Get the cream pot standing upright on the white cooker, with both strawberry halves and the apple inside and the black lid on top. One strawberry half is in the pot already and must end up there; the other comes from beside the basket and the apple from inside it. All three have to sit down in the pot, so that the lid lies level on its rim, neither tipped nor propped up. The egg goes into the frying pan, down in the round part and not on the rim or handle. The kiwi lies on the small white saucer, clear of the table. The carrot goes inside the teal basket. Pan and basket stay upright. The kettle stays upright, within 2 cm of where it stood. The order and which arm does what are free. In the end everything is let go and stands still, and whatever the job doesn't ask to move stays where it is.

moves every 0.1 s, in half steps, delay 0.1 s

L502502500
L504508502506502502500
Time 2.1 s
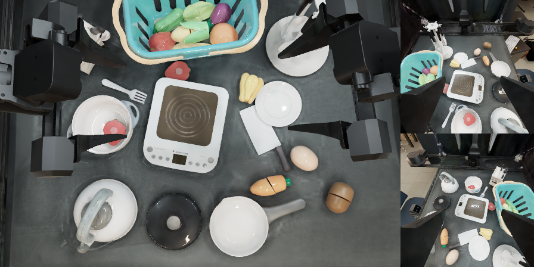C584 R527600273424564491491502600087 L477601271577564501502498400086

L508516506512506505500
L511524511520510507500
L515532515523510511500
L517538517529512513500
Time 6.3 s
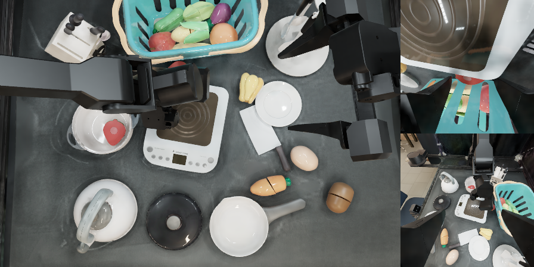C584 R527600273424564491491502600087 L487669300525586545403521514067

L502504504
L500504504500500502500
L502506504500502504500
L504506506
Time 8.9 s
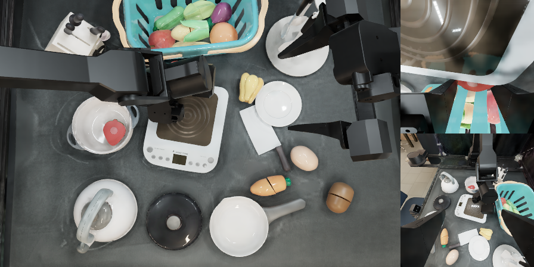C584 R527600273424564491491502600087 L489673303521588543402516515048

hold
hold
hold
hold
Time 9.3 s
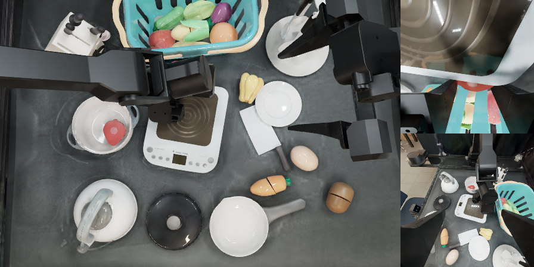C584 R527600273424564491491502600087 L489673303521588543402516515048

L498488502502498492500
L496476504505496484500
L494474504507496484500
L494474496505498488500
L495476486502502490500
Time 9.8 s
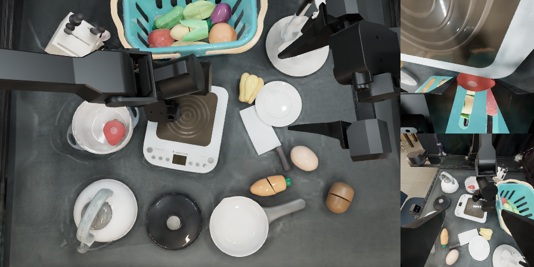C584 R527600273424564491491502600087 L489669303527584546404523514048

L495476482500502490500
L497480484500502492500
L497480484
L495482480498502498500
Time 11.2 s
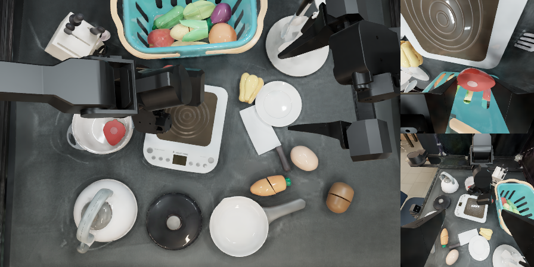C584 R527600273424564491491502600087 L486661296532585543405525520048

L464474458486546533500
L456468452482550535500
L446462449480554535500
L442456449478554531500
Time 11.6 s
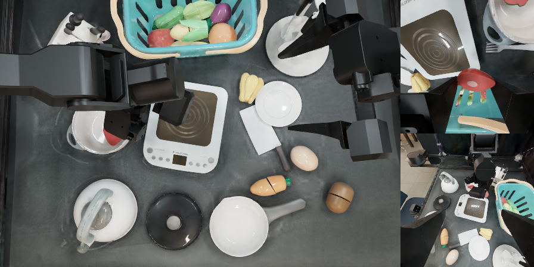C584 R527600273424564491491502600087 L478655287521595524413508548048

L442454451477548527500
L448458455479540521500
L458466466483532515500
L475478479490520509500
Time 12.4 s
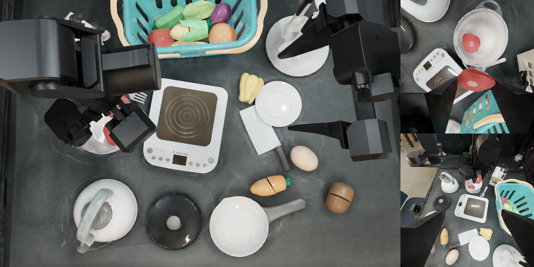C584 R527600273424564491491502600087 L465644277506600500435504576048

hold
L478526491493508516500
L430578466478526547500
L389608446460538570500
L396582453463530562500
L451532478481514529500
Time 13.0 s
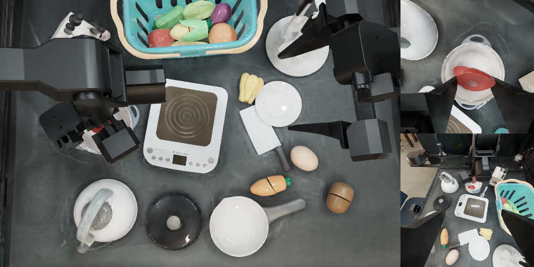C584 R527600273424564491491502600087 L450658270473595485448499586048

L490506496496502506500
hold
hold
hold
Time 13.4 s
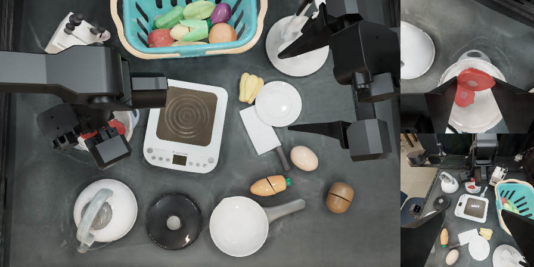C584 R527600273424564491491502600087 L447660269466592481451500587048

hold
L498506500
L496514498
L496516498
L496516500
L498510500
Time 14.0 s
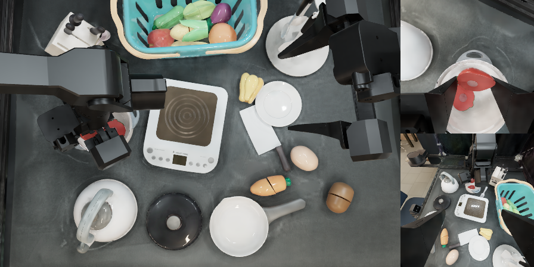C584 R527600273424564491491502600087 L446663269466592481451500587048

L500508500
L500510500
L502512500
L500512500
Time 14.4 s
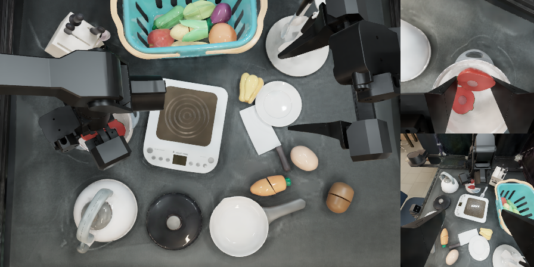C584 R527600273424564491491502600087 L446664268466592481451500587048

L500510500
L500510500
L500510500
L500510500
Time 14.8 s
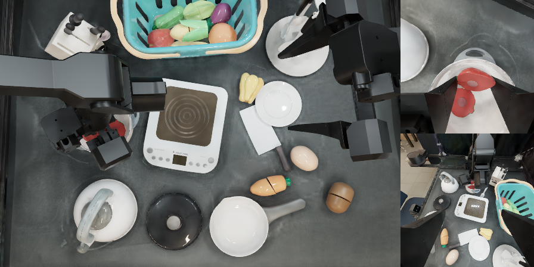C584 R527600273424564491491502600087 L446666268466592481451500587048

L502508500
L502508500
L500510500
L500510500
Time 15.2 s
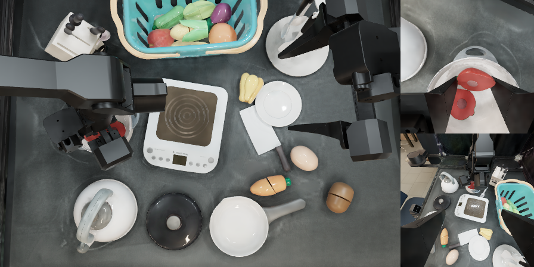C584 R527600273424564491491502600087 L446668268466592481451500587048

L500510500
L500508500
hold
hold
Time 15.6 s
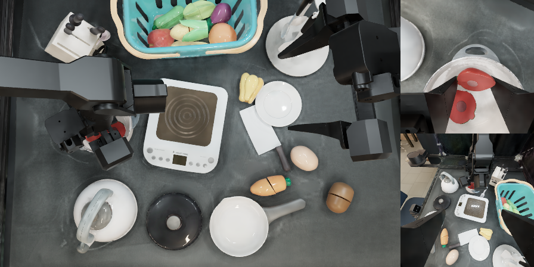C584 R527600273424564491491502600087 L446670268466592481451500587048

hold
hold
L502500500500500500516
L500498500500500502516
L500500500500500500509
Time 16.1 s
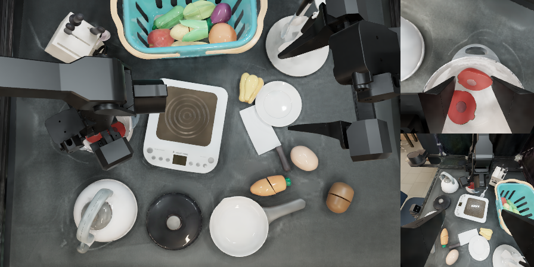C584 R527600273424564491491502600087 L446670268466592481451500587059

hold
hold
hold
L500488500
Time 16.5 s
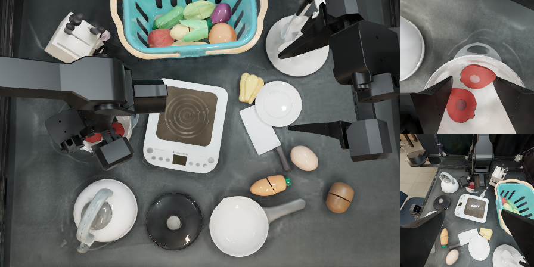C584 R527600273424564491491502600087 L446670268466592481451500587063

L500478500
L502472500
L500474500
L500474500
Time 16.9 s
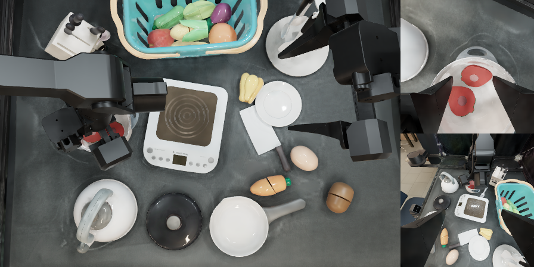C584 R527600273424564491491502600087 L446666268466592481451500587063

L500474500
L502470500500500500495
L500470500500500500495
L500482500500500500494
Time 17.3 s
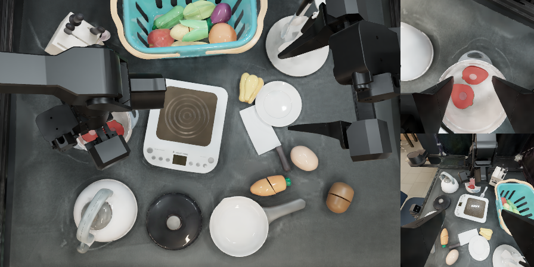C584 R527600273424564491491502600087 L446660268465592481451500587058

L500494500500500500494
L502498500500500500494
L502500500500500500494
L500500500500500500494
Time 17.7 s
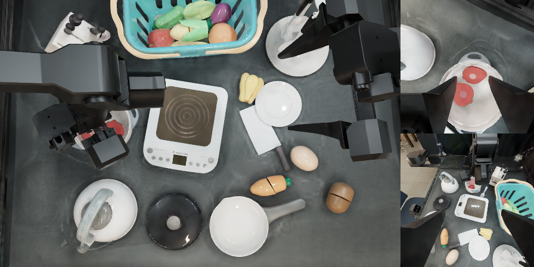C584 R527600273424564491491502600087 L446659268465592481451500587048

L500500500500500500494
L500500500500500500494
L502500500500500498494
L500500500500500500496
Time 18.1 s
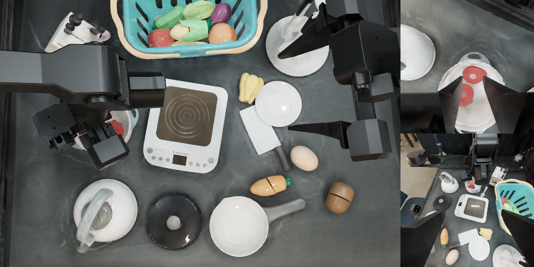C584 R527600273424564491491502600087 L446659268465592481451500587033

L498500500500500500494
hold
hold
hold
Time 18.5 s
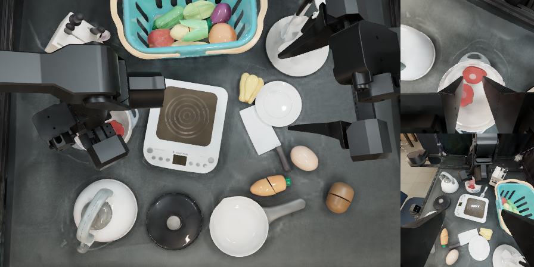C584 R527600273424564491491502600087 L446659268465592481451500587029

hold
hold
L498496508502494496500
L495484526507476484500
L486472543511454473500
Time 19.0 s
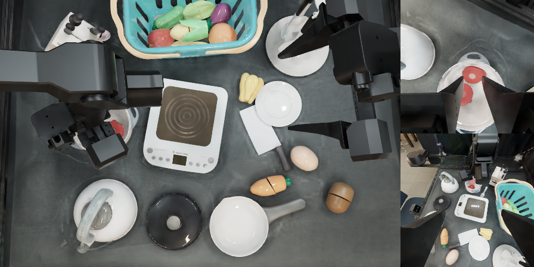C584 R527600273424564491491502600087 L445658269468593481448500586029

L479468551514442469500
L478474547511446471500
L484484531507462478500
L493492514502484490500
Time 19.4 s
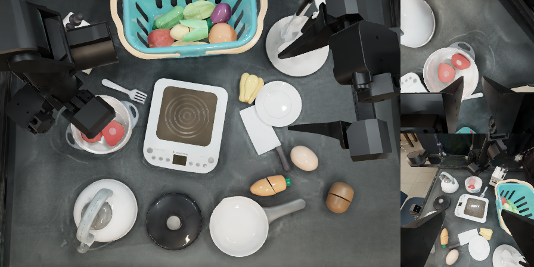C584 R527600273424564491491502600087 L442653279494598482422506563029

hold
hold
hold
hold
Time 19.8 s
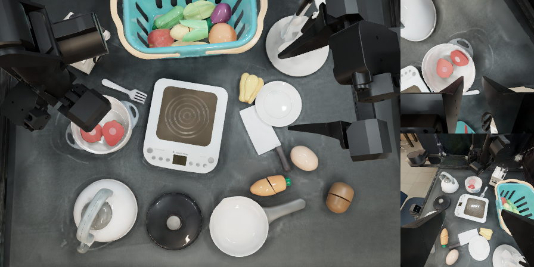C584 R527600273424564491491502600087 L441652280497598483420508559029

L502516502
L504552502
L500582500
L496572500
L496534500
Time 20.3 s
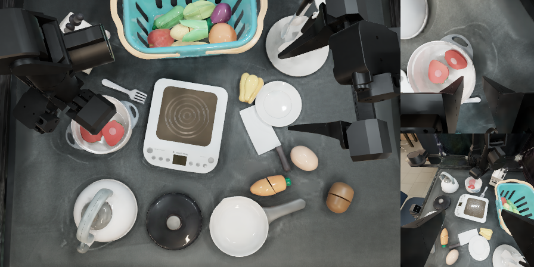C584 R527600273424564491491502600087 L441662280497598483420508560029

L498508500
hold
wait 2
L500500500500500500494
L500500500500500500494
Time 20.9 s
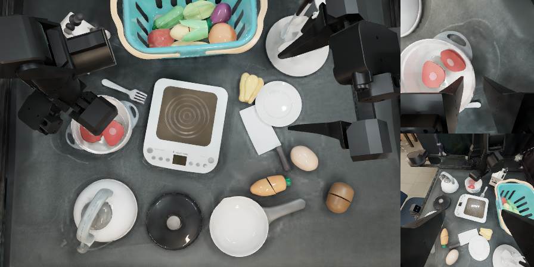C584 R527600273424564491491502600087 L441665280497598483420508559026

L500500500500500500488
L500500500500500500488
L500500500500500500491
L500500500500500500495
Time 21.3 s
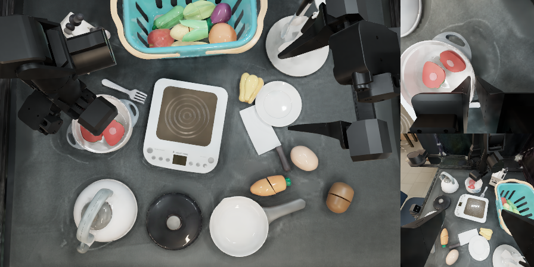C584 R527600273424564491491502600087 L441665280497598483420508559007

L500500500502500500495
L500500500500500500495
L500500500500500500495
L498500500500500500495
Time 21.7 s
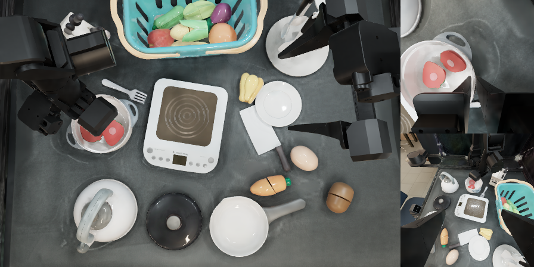C584 R527600273424564491491502600087 L441665280497599483420508560006

L500490500500500500504
L500480500
L502472500
L502474500
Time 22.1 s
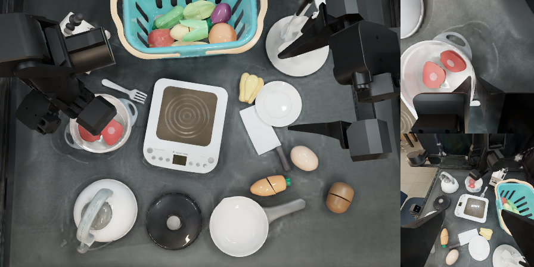C584 R527600273424564491491502600087 L441663280497598483420508560006

L500474500
L500474500
L500472500
L500474500
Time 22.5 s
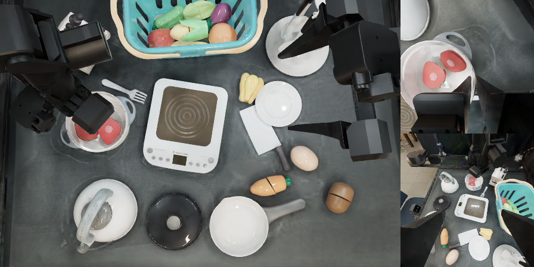C584 R527600273424564491491502600087 L441658280497598483420508560006

L502474500
L502474500
L502482500
L500492500
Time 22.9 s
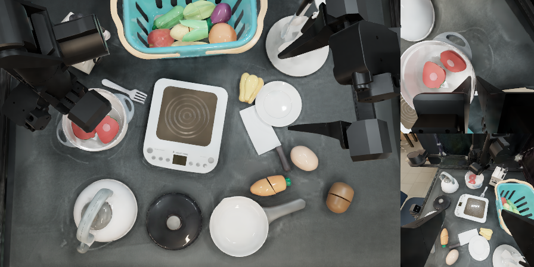C584 R527600273424564491491502600087 L441653280496598483420508560006

hold
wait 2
L504498500500498500500
L514498501502490500500
L528496501502482500500
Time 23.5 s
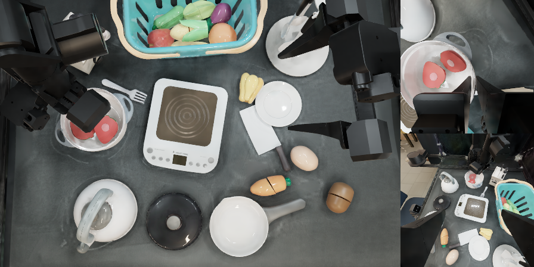C584 R527600273424564491491502600087 L441652280496598483420507559006

L542492500502474498500
L554492501502468498500
L562494499502462500500
L568492495500456498500
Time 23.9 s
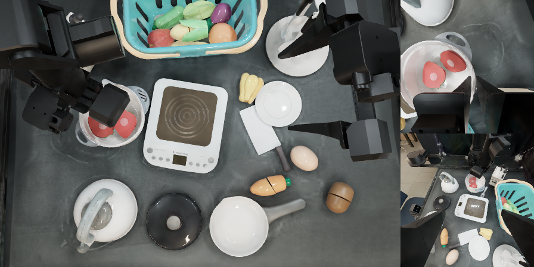C584 R527600273424564491491502600087 L450652280500599485410506543006

L575492492500454498500
L575496490498454498500
L575498488498454498500
L571500486498456498500
